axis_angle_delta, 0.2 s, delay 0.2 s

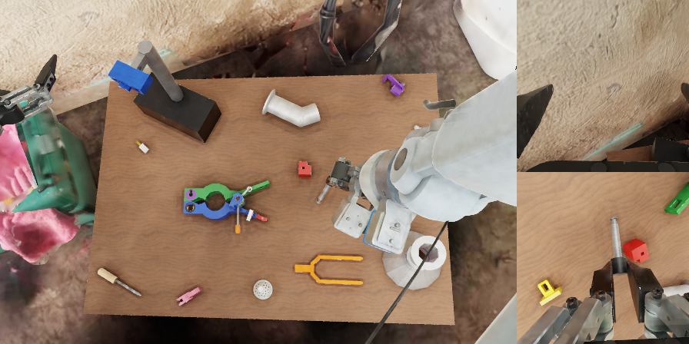R 343 -230 171, 22 36 -91, 29 87 41, 14. L 481 209 383, 95 -15 -28, -15 -99 -1, 101. Camera 147 -199 967, 26 11 -96, 3 -99 -11

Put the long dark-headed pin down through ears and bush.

right position: -0.3 0.0 0.0; rotation: -0.21 -0.35 0.91 47.4; gripper: 0.0
left position: 0.0 0.0 0.0
